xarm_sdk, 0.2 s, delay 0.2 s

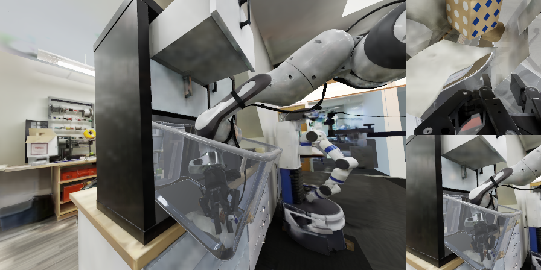R 612 105 1, -39 44 -81, -92 -12 38, 31. Camera 442 428 243, 57 -82 4, -82 -57 -6
arm.set_servo_cartesian([612.1, 105.3, 1.1, 155.1, 26.7, -94.5])
arm.set_gripper_position(300)

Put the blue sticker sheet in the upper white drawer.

arm.set_servo_cartesian([614.7, 98.5, -1.2, 157.3, 22.7, -97.3])
arm.set_gripper_position(234)
